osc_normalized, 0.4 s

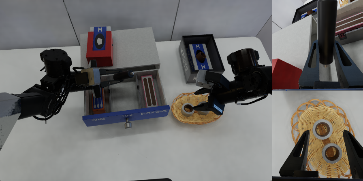R 309 -217 105, 20 57 -80, 94 -35 -1, 53. L 371 28 167, 22 -95 -22, -87 -9 -48, 24. Camera 43 -8 686, 47 -2 -88, -5 -100 0

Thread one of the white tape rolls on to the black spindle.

[-0.002, 0.011, -0.058, 0.000, 0.000, 0.000, -0.12, 0.000, 0.000, 0.000, 0.000, 0.000, 0.000, 0.75]
